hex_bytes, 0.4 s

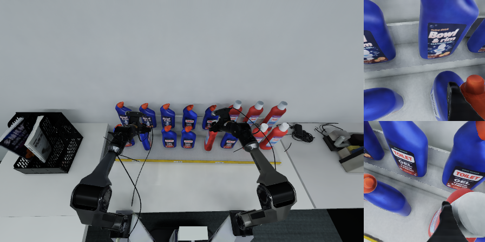R 208 677 511, -24 73 64, 94 0 35, 40. L -201 707 508, 8 72 69, 99 0 -12, 30. Camera 947, 3 79 62, 100 -3 0

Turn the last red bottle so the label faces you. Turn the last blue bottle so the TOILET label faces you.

8297D87FAB0A819540FFF82681A8055197F9A77FFF
